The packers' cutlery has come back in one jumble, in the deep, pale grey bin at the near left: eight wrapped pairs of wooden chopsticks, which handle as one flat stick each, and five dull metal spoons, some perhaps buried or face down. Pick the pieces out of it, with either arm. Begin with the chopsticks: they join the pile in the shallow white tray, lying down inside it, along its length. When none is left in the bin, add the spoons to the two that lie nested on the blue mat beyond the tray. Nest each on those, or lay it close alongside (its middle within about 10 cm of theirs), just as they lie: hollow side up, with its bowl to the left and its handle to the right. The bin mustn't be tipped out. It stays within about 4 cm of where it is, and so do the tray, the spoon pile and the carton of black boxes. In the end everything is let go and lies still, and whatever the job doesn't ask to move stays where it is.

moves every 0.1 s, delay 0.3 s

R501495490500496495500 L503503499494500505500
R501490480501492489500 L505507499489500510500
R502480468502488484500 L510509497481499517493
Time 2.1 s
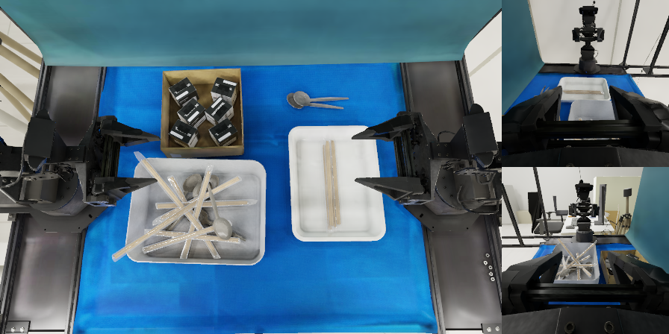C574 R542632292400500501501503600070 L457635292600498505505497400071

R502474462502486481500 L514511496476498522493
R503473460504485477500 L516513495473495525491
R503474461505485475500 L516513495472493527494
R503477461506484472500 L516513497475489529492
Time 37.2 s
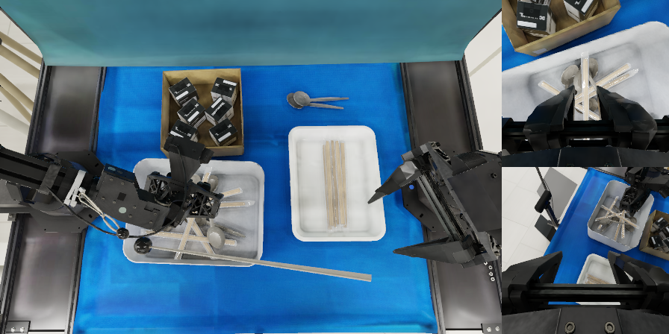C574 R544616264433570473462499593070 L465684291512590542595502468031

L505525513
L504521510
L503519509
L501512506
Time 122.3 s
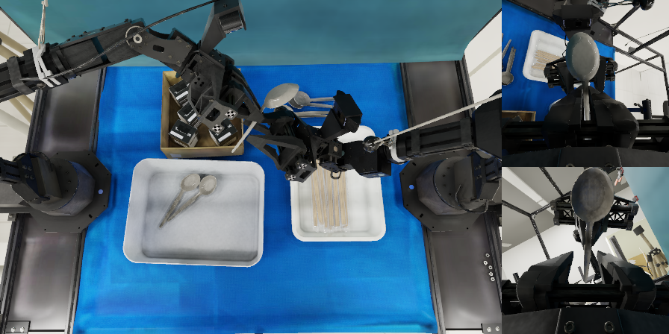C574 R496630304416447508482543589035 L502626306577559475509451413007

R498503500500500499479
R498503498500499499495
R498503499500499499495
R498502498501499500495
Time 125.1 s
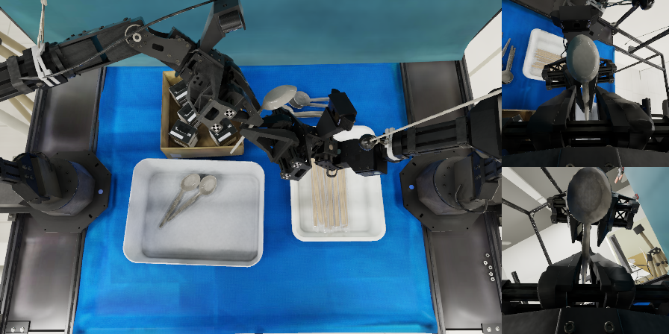C574 R494630304415448507482542589006 L500626307576559474509451413028

R526536538513517462495 L461557477495491526500
R531543545515518457495 L465566472497491528500
R534546545515516456495 L465568471499492528500
R535548545514514455495 L465568472502492528500
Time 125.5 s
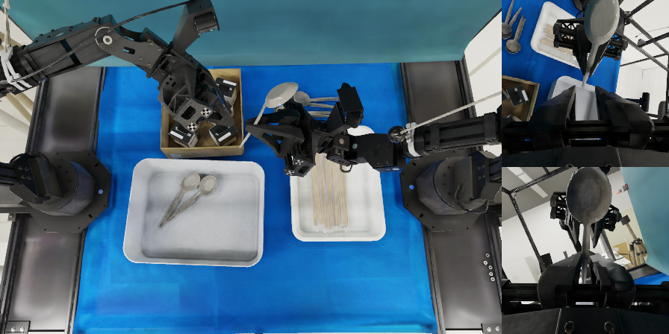C574 R498634309406467512500536593006 L487633307567571478527449418028

R535548545513512454495 L464567474504493527500
R535549544509508454495 L464568474507494527500
R534544543507506454495 L464570475509495527500
R534540545505504453495 L465569476513497526496
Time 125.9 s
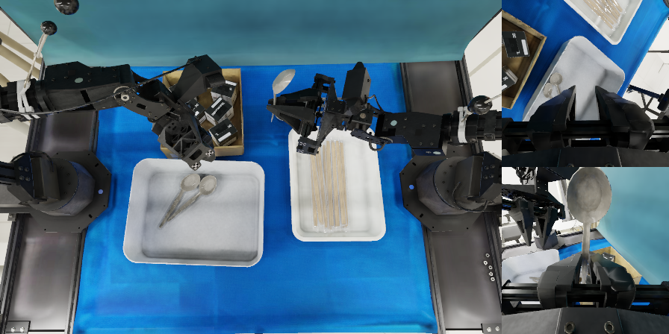C574 R508646324405513529530506595006 L475655297543589483553460425028

R534539545503502452495 L465567478515499525500
R534542544496499452495 L471554482513502520500
R535541544492498451495 L476541487511503515500
R535541541486497452495 L484523494507502509500
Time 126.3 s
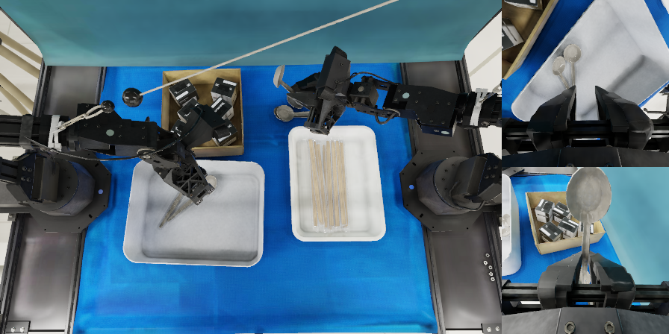C574 R519660339428558538530477593006 L463678289514599495568487428026

R534541539482495453495 L490513498504501505500
R531542535481495459495 L493507500503501503500
R529544531480497465495 L493505500
R520550522487499480495 L493505500
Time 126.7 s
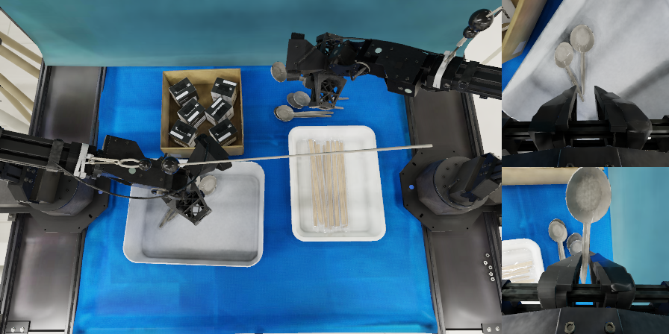C574 R529673354473592529508472596006 L458689285499600505568504427024

R515556515494501491495 L493505499
R508547509 L495504500
R507538503 L497502500
R507529500 L498501500
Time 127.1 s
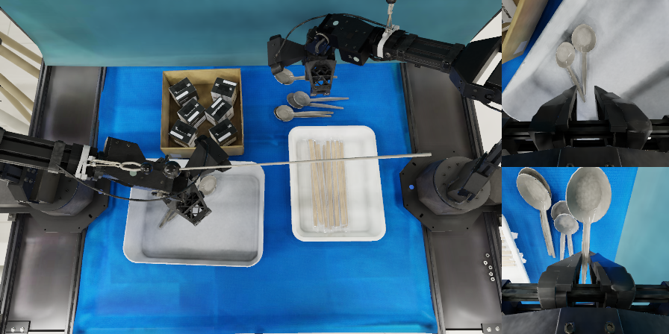C574 R536690364507599511496489599006 L457690285498600506568506427024

R507525500
R508516500
R508509499
R508506498498501498515
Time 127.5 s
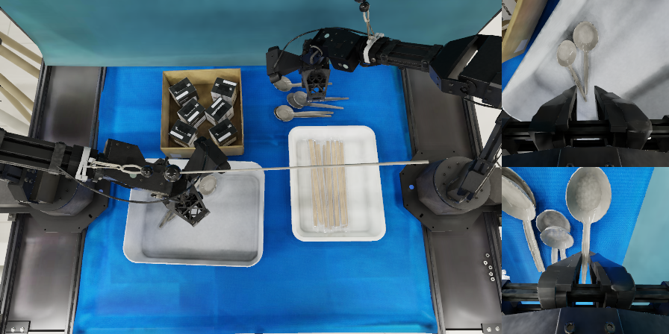C574 R536701366508599511495489599006 L456690285497600507567507426024

R508504499499502499515
R508504499499502499511
R506503499
R504501499
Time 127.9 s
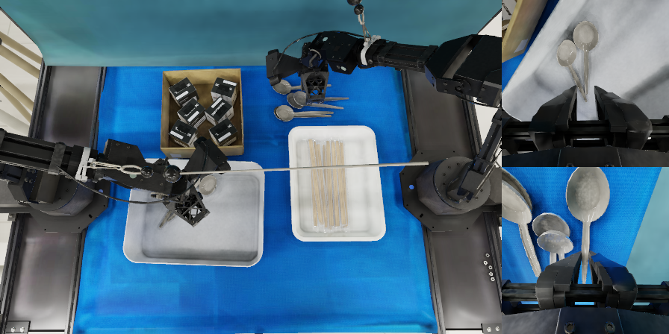C574 R536704366508599511495489599014 L456690285497600507567507426024

R502500499
hold
R499488499
R499477499
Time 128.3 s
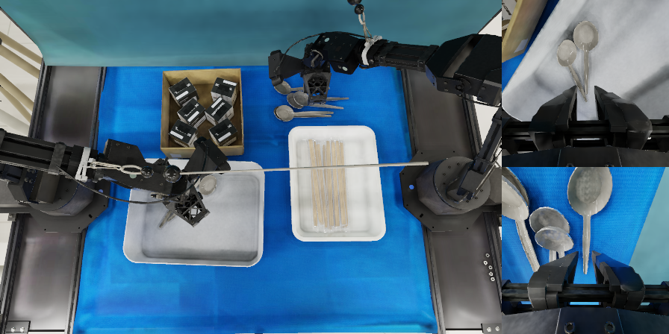C574 R538705366509599510496490599020 L456690285497600507567507426024

R497457499
R493440500
R492443501502499502500
R491453501502498502500
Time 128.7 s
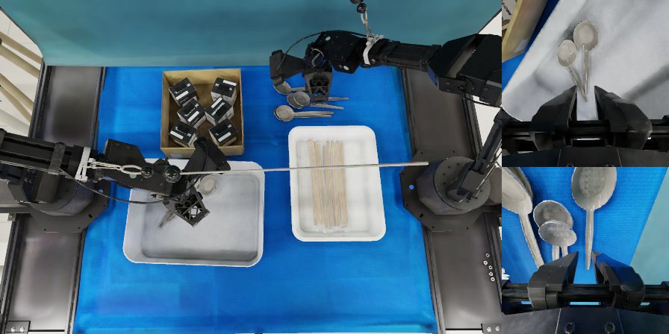C574 R539702365511599508497492600020 L456690285497600507567507426024

R492472500501498502500
R492483500502498503500
R492488500502498503500
R492490500502497502500
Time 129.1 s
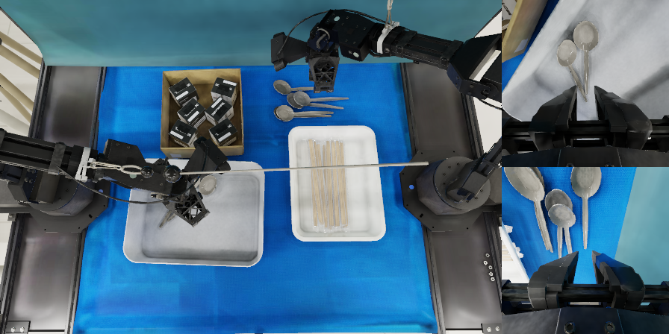C574 R539687365512599508499492600020 L456690285497600507567507426024

R492491501502498502500
R493491501501498502500
R494493501501498502500
R496495501
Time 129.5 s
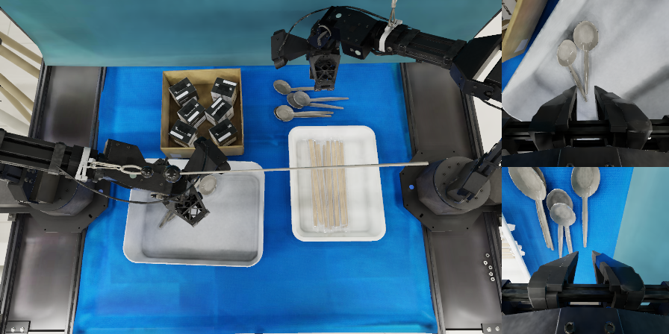C574 R539686365511599508498492600020 L456690285497600507567507426024

R497497500
hold
hold
hold
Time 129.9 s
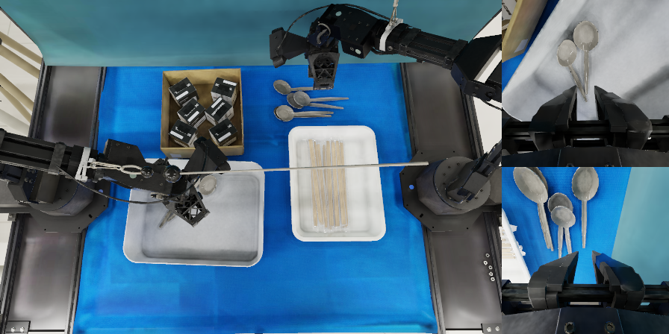C574 R538684365510599509497491600020 L456690285497600507567507426024

hold
R501493489501501501500 L499514501
R501486477 L498527502501500501500
R502475458501500504500 L497537503
R503470443502500507500 L495541504502499502500
R505465435503499510500 L496538503
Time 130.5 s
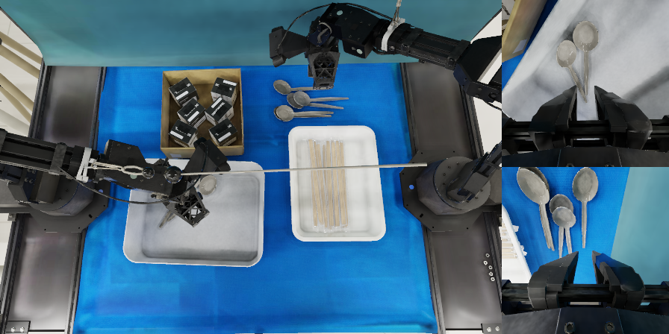C574 R537682364508599511497490599020 L456693285497600507567507426024

R505464433503498512500 L496533503
R506465432502497513500 L498524502
R506466433501496514500 L498518501
R505467434500494516500 L498510501500500500492
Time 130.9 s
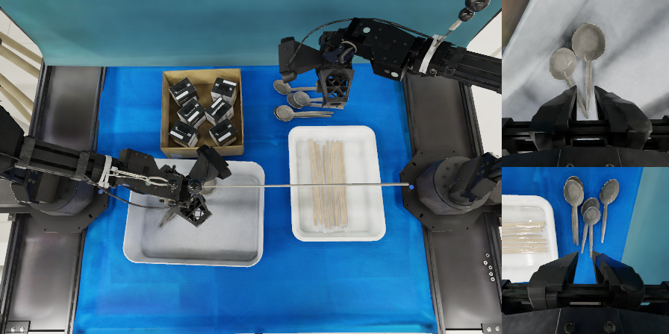C574 R537667345496599515498485599020 L455705286496600509568509427024

R505468435500493517500 L497505501500500500492
R504469435498491518500 L497504502500500501480
R503469434496490518500 L497504502500500501483
R503470435494489516500 L495504502500500502493
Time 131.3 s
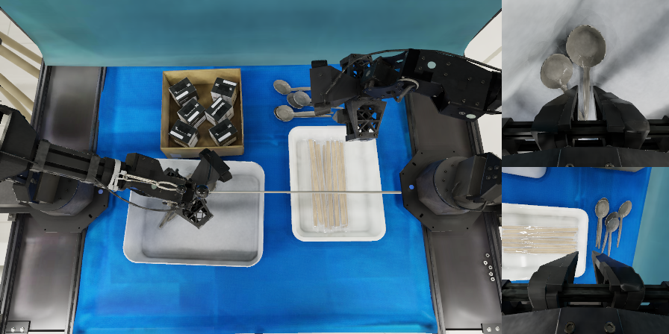C574 R539651321473595517495481598020 L456710286497600509567509427019

R501470434493488515500 L495504503500499502493
R500471435491487513500 L498494502500499502493
R499469435489486512500 L499484501
R497466437488486510500 L501468501
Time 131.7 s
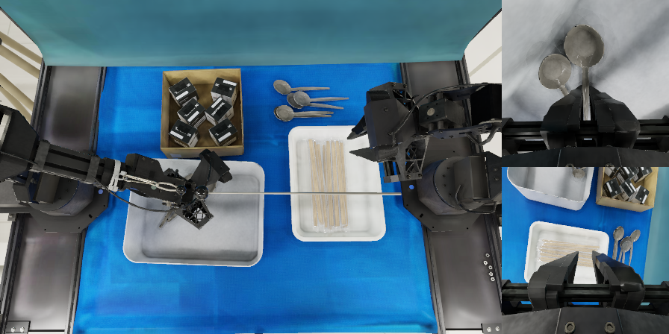C574 R542635297448585507486483598020 L456710285497600509567508426008

R496464437488486509500 L506453500
R495473449490489505500 L508437500
R494482460493492502500 L507427501
R492495479496497499500 L512425505500497498493
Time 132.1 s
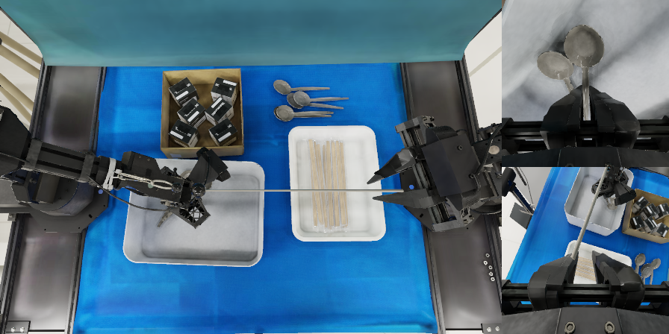C574 R544622275435575486471493595020 L453705286493599509567512427008

R491503490 L517428509500493499493
R490508496 L528445517498477495493
R490508497 L537460523497464491493
R490509498501502497500 L546473530497457489493
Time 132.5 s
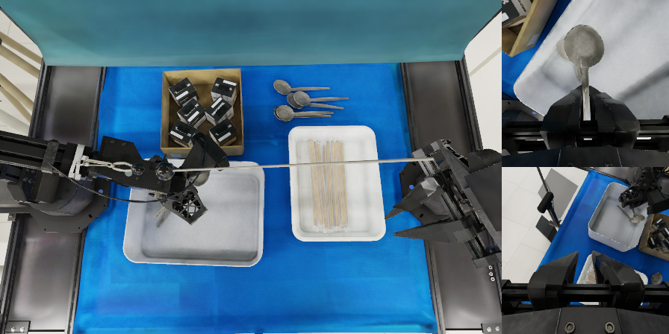C574 R546614263433569473461499592020 L455682286493599509568512428008

R490509498501502497500 L552480532497456490493
R493506499 L554483533496457491493
R496503498 L554484534496457491493
R498502499 L554483533496459490493
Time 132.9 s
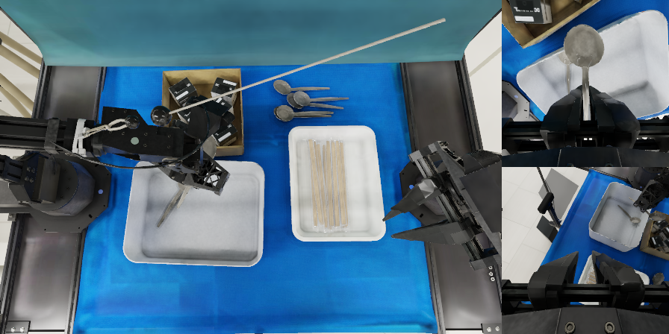C574 R545614263433570473462500593020 L467670294498600505593504464008

L554482534495460489493
L544484528496469491493
L535486523497476492493
L521488514498487494493
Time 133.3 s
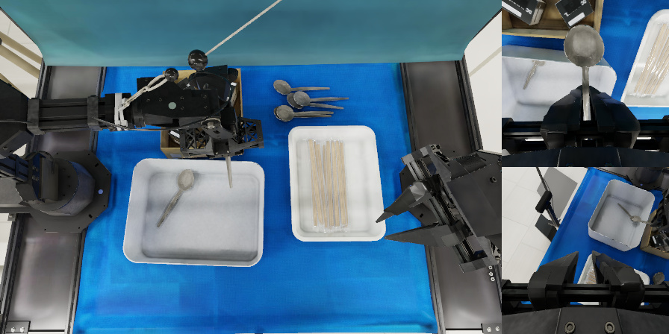C574 R543616262434571474463500593020 L485667305505600501598495518008

L511490506499495496493
L506490504500499497493
L505491503
L504491502
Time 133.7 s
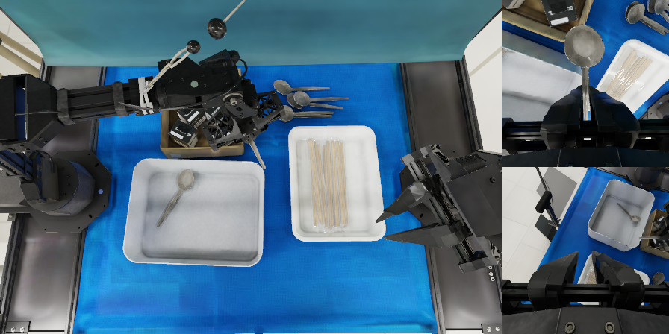C574 R543616262434571474463499593020 L495665311511599500590490543008

L504491503
L503494502
L501495502
L501496501
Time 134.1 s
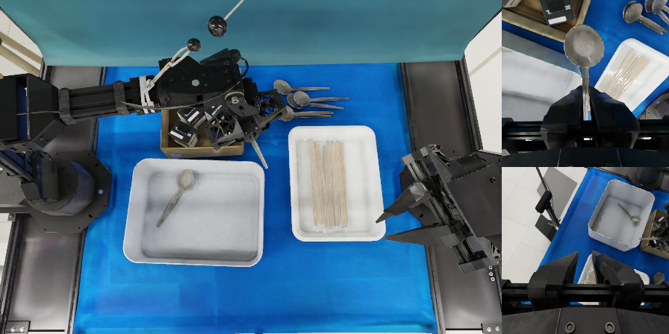C574 R543616262434571474463499593020 L496664311511599500590490543008

L500497501
hold
L499498500
L500498499
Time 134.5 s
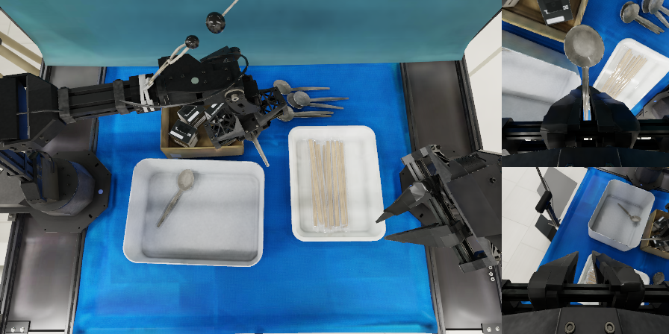C574 R543616262434571474463500593020 L496663312513599500589489543008

L500498499
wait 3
L508501508498492499493
L515504516496483498493
L529510531492470497493
L539516542489461496493
L545520549487457495493
